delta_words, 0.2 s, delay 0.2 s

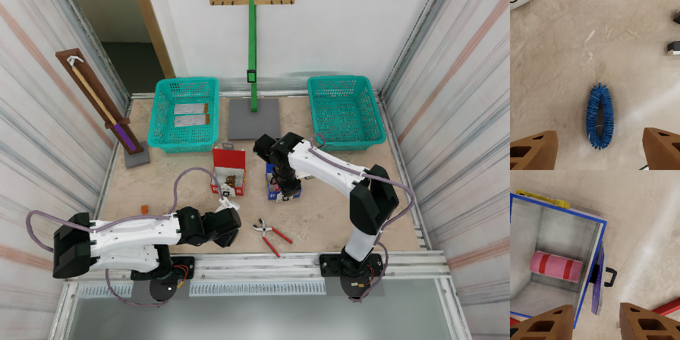R 96 835 407, 13 99 6, 39 1 -92, 28. L -113 888 284, 20 91 35, 86 2 -52, 54. Camera 950, -1 87 49, 100 1 0

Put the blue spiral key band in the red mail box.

R left 4 down 21 near 4 tipnear 2 cw 1 tipleft 2 close 1 L open 1
